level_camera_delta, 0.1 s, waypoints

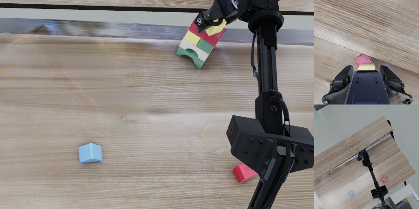R 260 638 496, -12 96 24, 88 -1 47, 50. Camera 779, 21 88 43, 97 -23 0

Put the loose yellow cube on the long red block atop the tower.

R500498501500500500501
